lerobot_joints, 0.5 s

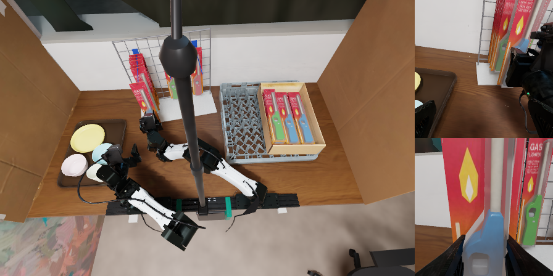R joints 63 151 106 63 50 -14, 418 253 186, 97 17 19, 17 -98 1, 36. L joints 53 20 8 -1 50 2, 223 337 200, 99 6 -13, 7 -99 12, 91. Camera -186 -19 976, 49 -1 -87, -4 -100 -1
{"right_j1.pos": 63.1, "right_j2.pos": 150.9, "right_j3.pos": 106.0, "right_j4.pos": 62.5, "right_j5.pos": 50.4, "right_j6.pos": -14.2, "right_grip.pos": 40, "left_j1.pos": 52.9, "left_j2.pos": 19.6, "left_j3.pos": 8.0, "left_j4.pos": -1.2, "left_j5.pos": 50.4, "left_j6.pos": 1.8, "left_grip.pos": 100}

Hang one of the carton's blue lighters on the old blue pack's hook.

{"right_j1.pos": 62.2, "right_j2.pos": 152.3, "right_j3.pos": 108.5, "right_j4.pos": 61.0, "right_j5.pos": 49.6, "right_j6.pos": -13.6, "right_grip.pos": 0, "left_j1.pos": 52.9, "left_j2.pos": 19.6, "left_j3.pos": 8.0, "left_j4.pos": -1.2, "left_j5.pos": 50.4, "left_j6.pos": 1.8, "left_grip.pos": 100}
